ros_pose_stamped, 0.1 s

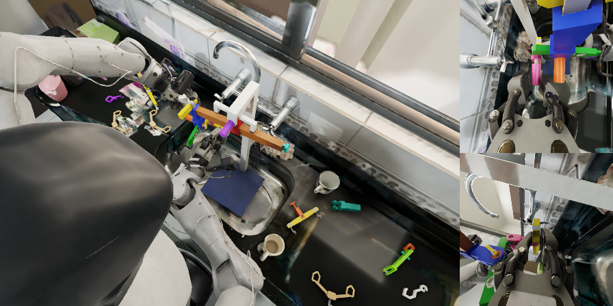R 492 141 180, 98 11 18, 19 -16 -97, 15. L 485 239 235, 26 -76 -59, -96 -13 -25, 16. Camera 149 -174 931, 35 28 -89, 62 -78 0
right_pose: {position: {x: 0.4916, y: 0.1411, z: 0.1798}, orientation: {x: -0.515, y: 0.382, z: -0.562, w: 0.523}}
right_gripper: {position: 0.0147}
left_pose: {position: {x: 0.4851, y: 0.2391, z: 0.2351}, orientation: {x: 0.634, y: -0.629, z: 0.404, w: 0.201}}
left_gripper: {position: 0.0164}

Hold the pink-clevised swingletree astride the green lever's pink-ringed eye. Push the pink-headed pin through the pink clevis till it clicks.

right_pose: {position: {x: 0.4917, y: 0.1407, z: 0.1798}, orientation: {x: -0.515, y: 0.382, z: -0.562, w: 0.522}}
right_gripper: {position: 0.0000}
left_pose: {position: {x: 0.4867, y: 0.2354, z: 0.2360}, orientation: {x: 0.620, y: -0.635, z: 0.408, w: 0.214}}
left_gripper: {position: 0.0000}
